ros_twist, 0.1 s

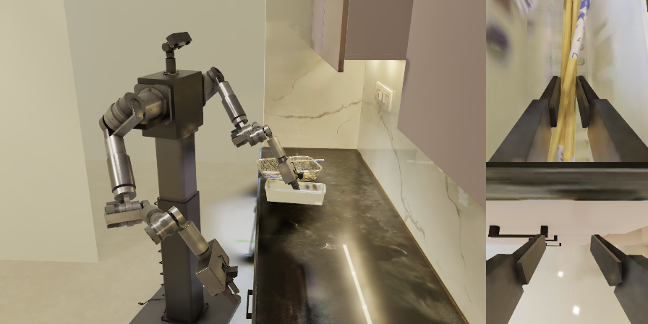R 565 -706 193, 49 16 -85, 29 -96 -1, 43. L 604 -38 240, 51 -8 -86, 15 -97 18, 14. Camera 944 -1678 989, -32 88 -34, 94 34 0

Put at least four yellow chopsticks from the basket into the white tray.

right_twist: {linear: {x: 0.000, y: 0.000, z: 0.000}, angular: {x: 0.00, y: 0.00, z: 0.00}}
right_gripper: {position: 0.042}
left_twist: {linear: {x: 0.003, y: 0.003, z: 0.003}, angular: {x: -0.01, y: 0.03, z: 0.02}}
left_gripper: {position: 0.000}
